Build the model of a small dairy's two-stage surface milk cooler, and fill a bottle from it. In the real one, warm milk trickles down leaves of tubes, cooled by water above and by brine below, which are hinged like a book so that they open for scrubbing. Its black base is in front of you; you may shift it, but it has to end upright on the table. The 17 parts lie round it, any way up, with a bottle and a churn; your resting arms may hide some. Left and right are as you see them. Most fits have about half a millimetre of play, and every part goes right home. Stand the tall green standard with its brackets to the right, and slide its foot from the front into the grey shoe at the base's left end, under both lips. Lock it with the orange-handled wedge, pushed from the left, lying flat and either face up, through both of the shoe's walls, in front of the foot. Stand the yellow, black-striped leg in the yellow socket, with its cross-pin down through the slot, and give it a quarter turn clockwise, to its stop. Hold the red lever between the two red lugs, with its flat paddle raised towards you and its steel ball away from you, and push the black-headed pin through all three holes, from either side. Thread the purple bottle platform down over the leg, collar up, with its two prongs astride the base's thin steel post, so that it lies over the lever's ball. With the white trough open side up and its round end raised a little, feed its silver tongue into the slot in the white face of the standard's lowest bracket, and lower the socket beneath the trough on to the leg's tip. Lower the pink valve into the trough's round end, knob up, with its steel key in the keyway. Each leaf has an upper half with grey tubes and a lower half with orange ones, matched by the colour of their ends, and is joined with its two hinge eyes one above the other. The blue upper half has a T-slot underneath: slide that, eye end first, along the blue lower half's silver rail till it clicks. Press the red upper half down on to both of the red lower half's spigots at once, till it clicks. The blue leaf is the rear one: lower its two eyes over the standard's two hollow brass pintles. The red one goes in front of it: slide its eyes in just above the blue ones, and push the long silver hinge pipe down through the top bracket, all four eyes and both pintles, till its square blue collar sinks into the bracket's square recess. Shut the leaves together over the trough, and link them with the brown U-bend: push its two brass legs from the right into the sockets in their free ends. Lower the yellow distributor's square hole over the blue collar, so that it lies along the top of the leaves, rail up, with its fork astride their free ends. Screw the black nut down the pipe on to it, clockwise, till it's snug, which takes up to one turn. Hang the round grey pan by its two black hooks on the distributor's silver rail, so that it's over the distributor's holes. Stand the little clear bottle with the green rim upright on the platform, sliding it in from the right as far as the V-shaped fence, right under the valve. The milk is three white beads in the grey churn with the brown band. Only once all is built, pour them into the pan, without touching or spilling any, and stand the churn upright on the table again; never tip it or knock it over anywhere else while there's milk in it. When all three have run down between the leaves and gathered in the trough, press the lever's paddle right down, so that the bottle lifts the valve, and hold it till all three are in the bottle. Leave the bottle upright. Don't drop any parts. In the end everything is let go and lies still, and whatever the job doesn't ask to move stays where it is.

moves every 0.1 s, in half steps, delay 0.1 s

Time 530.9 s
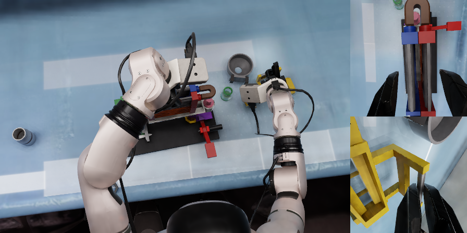C574 R568720347507565575470429564007e565687266 L500674312526596505520500402047e471636268

R500434502 L476400501506494462500
R498454504 L476402501510496461507
R498474504 L478412502512498461507
R500486504 L484438500509500469500
R502488504 L482456498511502469506
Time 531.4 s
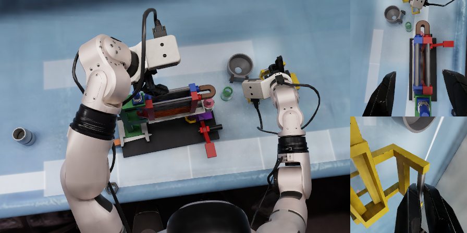C574 R568712346507566575469430564007e566686267 L494654313550586515525502403053e465631264

R502490504 L476464499516502466505
R502488504 L476472499524504462507
R502490504 L486484496526510465505
R500494502 L493494493530512465507
L495496491532514465505
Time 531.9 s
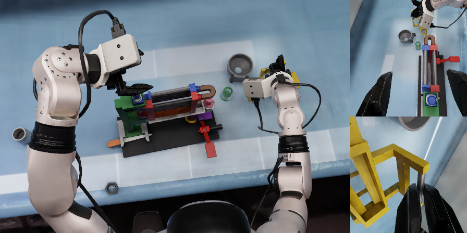C574 R568711347506565576470429564007e566686267 L486647314569567527528511404063e452633258

L493500487534514465508
L492502483538514468506
L487508474539514470508
L487510468541514470506
L484518458543514473508
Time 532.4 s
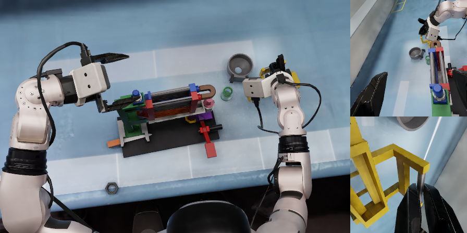C574 R568710347506565576470429563007e566686267 L479652311583542537528527408076e439644249

L479522451545512475506
L488508460536512482500
L492504465532510485500
L487510468528506487500
L483518468524504486500
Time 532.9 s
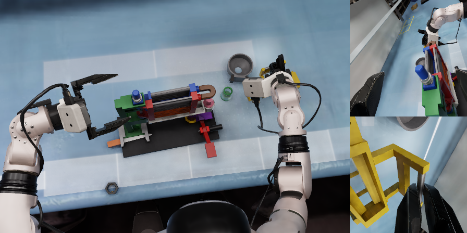C574 R568710347506565576470429563007e566686267 L474659303589522540527545415082e433651240

L487512472521504488500
L490506481517502492500
L490504485513502493500
L489504487509500493500
L487506489507500493500
